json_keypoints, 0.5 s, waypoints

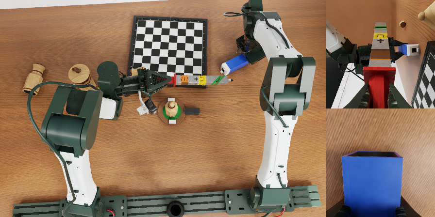R 499 -305 14, 10 -23 -97, -90 -43 1, 34. L 367 6 126, 12 -99 -4, 8 5 -99, 20. Camera 8 26 895, 33 0 -94, -5 -100 -1
{"right": {"points": [486.3, -277.1, 130.4, 522.9, -293.1, 14.1, 474.1, -316.0, 14.4]}, "left": {"points": [353.0, 125.0, 130.8, 368.7, 7.0, 105.8, 365.3, 4.9, 145.3]}}

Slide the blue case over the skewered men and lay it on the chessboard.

{"right": {"points": [470.5, -277.6, 189.7, 502.8, -297.5, 75.4, 486.7, -309.4, 74.7]}, "left": {"points": [360.5, 109.7, 137.9, 375.6, -9.1, 125.7, 374.3, -9.6, 145.6]}}
